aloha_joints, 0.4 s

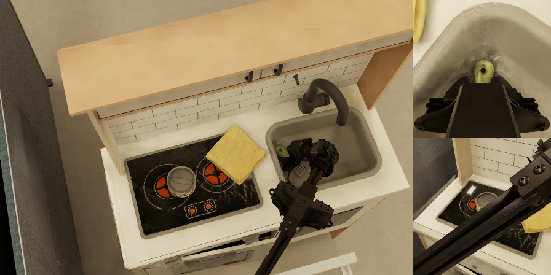R joints -43 54 -13 43 54 -114, 360 -231 -49, 36 35 -86, 66 -75 -3, 33. Camera -1 47 1123, 36 -8 -93, -21 -98 0
[-0.759, 0.940, -0.229, 0.748, 0.940, -1.981, 0.58]

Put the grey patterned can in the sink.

[-0.678, 0.778, -0.242, 0.559, 0.990, -1.610, 0.59]
